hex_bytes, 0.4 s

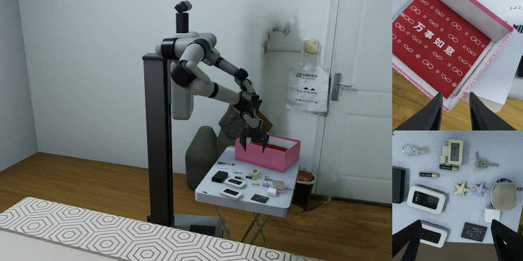R 258 656 1553, 8 97 23, 96 -1 -28, 75. L 309 643 1970, 3 85 -53, -100 1 -4, 29. Base. Camera 837, 0 34 94, 100 0 0

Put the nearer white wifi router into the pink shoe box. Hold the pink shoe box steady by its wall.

7C570C89A8CB7A447B2657618758D25E0842AEDAA4800800800
